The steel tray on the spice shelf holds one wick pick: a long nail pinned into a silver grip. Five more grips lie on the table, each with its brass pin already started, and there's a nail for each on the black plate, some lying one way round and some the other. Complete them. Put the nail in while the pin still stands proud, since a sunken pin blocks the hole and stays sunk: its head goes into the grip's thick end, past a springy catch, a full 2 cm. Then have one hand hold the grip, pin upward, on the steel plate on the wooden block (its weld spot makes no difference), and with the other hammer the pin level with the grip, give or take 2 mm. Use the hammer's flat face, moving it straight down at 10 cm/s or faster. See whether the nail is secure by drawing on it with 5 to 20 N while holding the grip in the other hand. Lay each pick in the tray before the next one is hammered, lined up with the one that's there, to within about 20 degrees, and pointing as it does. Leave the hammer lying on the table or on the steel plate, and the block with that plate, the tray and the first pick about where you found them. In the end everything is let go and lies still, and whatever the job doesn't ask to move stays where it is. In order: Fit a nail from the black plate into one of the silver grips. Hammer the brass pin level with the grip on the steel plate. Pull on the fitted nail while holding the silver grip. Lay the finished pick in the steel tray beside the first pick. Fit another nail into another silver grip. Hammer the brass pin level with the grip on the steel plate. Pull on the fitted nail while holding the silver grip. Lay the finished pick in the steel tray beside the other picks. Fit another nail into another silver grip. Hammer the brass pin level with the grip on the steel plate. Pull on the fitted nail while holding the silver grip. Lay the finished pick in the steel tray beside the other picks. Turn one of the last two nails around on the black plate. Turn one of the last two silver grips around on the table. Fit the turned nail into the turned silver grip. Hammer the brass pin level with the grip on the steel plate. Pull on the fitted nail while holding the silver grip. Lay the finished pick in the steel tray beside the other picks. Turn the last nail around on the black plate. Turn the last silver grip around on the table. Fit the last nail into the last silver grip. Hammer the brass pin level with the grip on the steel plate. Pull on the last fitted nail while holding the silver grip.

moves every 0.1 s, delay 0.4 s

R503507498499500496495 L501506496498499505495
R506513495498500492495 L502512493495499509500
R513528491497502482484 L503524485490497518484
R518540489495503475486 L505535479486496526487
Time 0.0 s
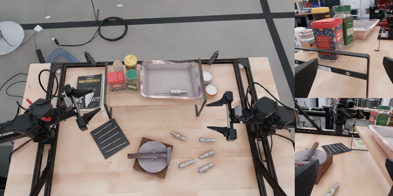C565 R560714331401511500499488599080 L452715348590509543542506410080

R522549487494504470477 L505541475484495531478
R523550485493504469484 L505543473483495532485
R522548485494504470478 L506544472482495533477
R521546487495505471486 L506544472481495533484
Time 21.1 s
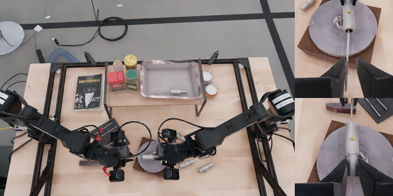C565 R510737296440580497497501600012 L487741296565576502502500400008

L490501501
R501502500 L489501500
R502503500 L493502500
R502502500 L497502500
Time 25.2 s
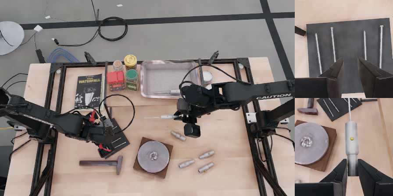C565 R528712332441581498499502600012 L457751322527595518553501415016

R507503560
R505506558
R504507557499500499490
R502506542
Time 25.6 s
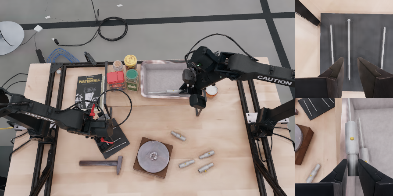C565 R533706357442582497499502600012 L454753325522596517558501419016

R502505528
R500503511
R500501504
hold
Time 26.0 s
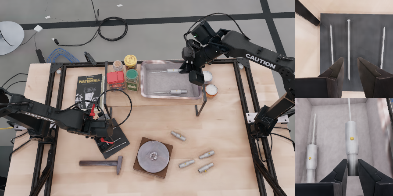C565 R534708380444583497499503600012 L454753325522596517558501418016

hold
hold
hold
R499506499 L503505502
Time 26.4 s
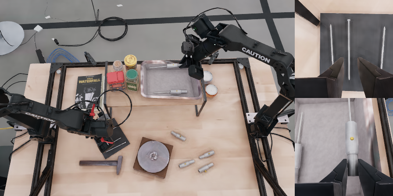C565 R534709384444583496498503600012 L454753325522596517558501418016

R499511499 L504510503
R499518499 L505516504
R499521500 L506520504500501500500
R499518500 L503516502
R500514500 L500510500
R500508500 L499504499
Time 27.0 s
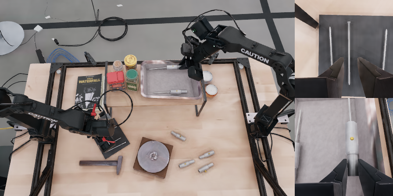C565 R534712384444583496498504600012 L455755326522596516558501419016

R500505500 L499502500
R500503500501500499514 L499502500500500501484
R500502500501500499505 L499502501500500501484
L499502501500500500493
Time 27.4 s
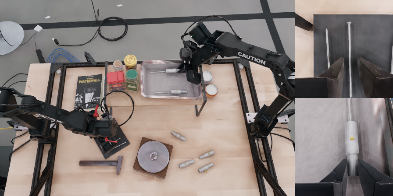C565 R534718384444583496498504600012 L456760326523596516557500418016

L498502501
L498502501
L498502500
L498502500
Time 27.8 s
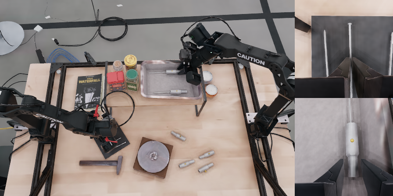C565 R534719384444583497498503600018 L457760326524596516557500418002

L498502500
L497502501
L497502501
L497502501
L498502500
L498502500
R500494500 L498497500
R500488500 L498492500
R501478494 L506484491500503500500
R502472487500499501500 L512479482500506500500
R504476468500497501500 L522477471500511500500
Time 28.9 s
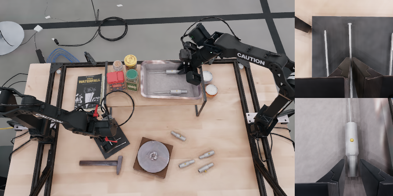C565 R534719384445583497498503600016 L457760326524596516557499418002

R505483452500495501500 L527479464501514500500
R506491440500494501500 L533479460501516499500
R508495438500494501500 L536479460500517499500
R508500437499495501505 L540477462500518499500
